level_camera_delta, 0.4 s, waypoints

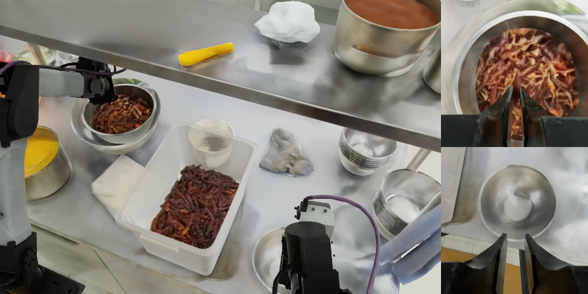R 149 665 245, 11 68 72, 99 0 -16, 21. L -350 724 779, -14 65 74, 98 -3 22, 9. Camera 872, 0 78 63, 100 0 0

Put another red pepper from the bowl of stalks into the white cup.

R500500500500500500501 L621482553525577510497
